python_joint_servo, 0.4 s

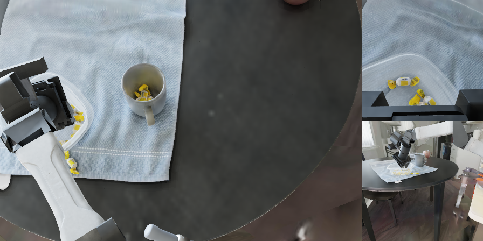R joints 18 158 149 -45 24 9, 605 129 26, 63 -22 -74, -7 -97 23, 34. Camera 162 -10 1003, 35 -9 -93, -26 -97 0
arm.servo_j([0.310, 2.750, 2.599, -0.794, 0.416, 0.158])
arm.gripper.move(0.034)

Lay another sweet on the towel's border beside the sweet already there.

arm.servo_j([0.309, 2.753, 2.592, -0.786, 0.408, 0.151])
arm.gripper.move(0.035)
